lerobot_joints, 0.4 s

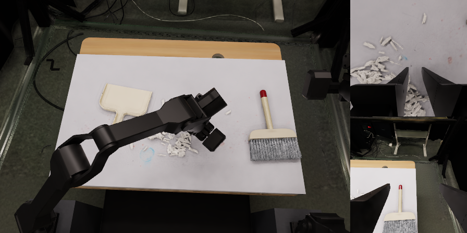R joints 0 69 74 -44 -1 -1, 352 -366 294, 78 2 -63, 3 -100 1, 86. L joints -57 133 110 -45 -6 -13, 308 -73 48, 28 -26 -92, -68 -73 0, 22. Camera -1 -1 814, 40 1 -91, 4 -100 0
{"right_j1.pos": 0.4, "right_j2.pos": 69.4, "right_j3.pos": 73.9, "right_j4.pos": -43.8, "right_j5.pos": -0.6, "right_j6.pos": -1.1, "right_grip.pos": 100, "left_j1.pos": -57.1, "left_j2.pos": 133.2, "left_j3.pos": 110.0, "left_j4.pos": -44.7, "left_j5.pos": -5.7, "left_j6.pos": -12.8, "left_grip.pos": 26}

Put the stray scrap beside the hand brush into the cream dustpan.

{"right_j1.pos": 0.4, "right_j2.pos": 69.4, "right_j3.pos": 73.9, "right_j4.pos": -43.8, "right_j5.pos": -0.6, "right_j6.pos": -1.1, "right_grip.pos": 100, "left_j1.pos": -57.1, "left_j2.pos": 134.6, "left_j3.pos": 111.5, "left_j4.pos": -39.9, "left_j5.pos": -5.5, "left_j6.pos": -10.4, "left_grip.pos": 27}
